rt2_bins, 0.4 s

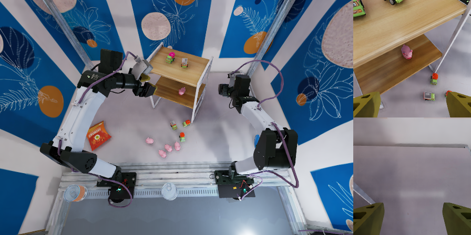R 456 -306 212, 86 1 -51, 1 -100 0, 57. L 344 97 371, 42 -71 -56, -86 -52 2, 63. Camera -110 -12 850, 50 0 -87, -2 -100 -1

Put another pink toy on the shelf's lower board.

0 128 128 128 128 128 128 98 82 164 66 138 127 83 80
